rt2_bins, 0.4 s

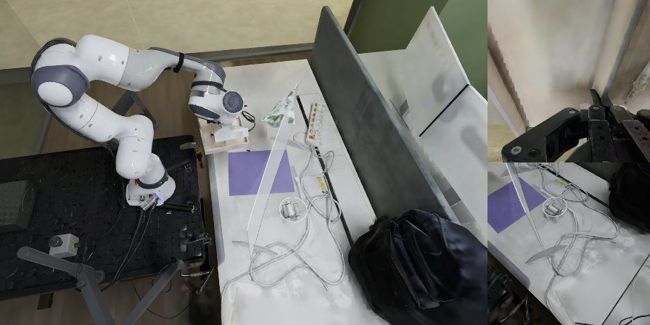R 318 159 297, -12 52 -84, -99 -10 8, 5. Camera 290 -609 1185, 9 52 -85, 98 -17 0

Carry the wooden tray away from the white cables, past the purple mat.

0 136 159 106 127 128 154 255
